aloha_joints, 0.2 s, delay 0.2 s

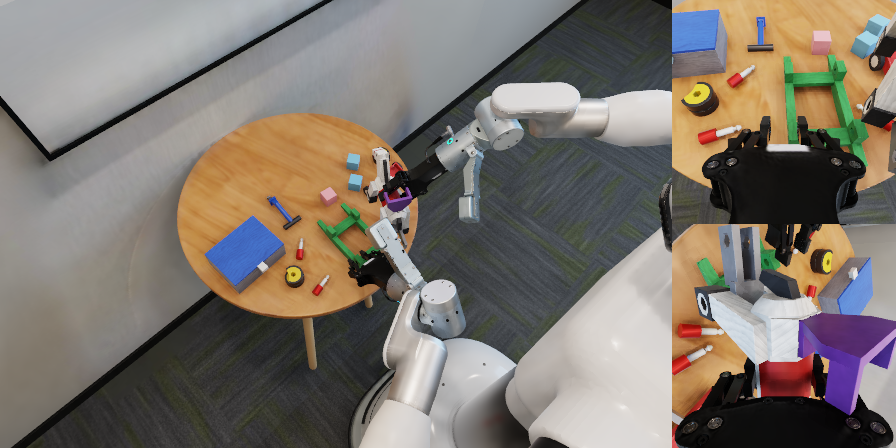R joints 56 51 -69 -100 -26 -18 39, 457 -71 147, 31 63 -71, 31 64 70, 40. L joints -15 26 62 -107 -54 18 65, 416 52 69, 82 -3 -58, -4 -100 -1, 26. Camera 134 358 932, 38 -33 -86, -64 -77 0
[-0.266, 0.459, 1.087, -1.874, -0.934, 0.318, 1.131, 0.37, 0.976, 0.886, -1.211, -1.743, -0.453, -0.321, 0.681, 0.57]

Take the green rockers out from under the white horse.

[-0.213, 0.385, 1.084, -1.810, -0.869, 0.283, 1.150, 0.38, 0.976, 0.885, -1.207, -1.746, -0.448, -0.320, 0.678, 0.00]
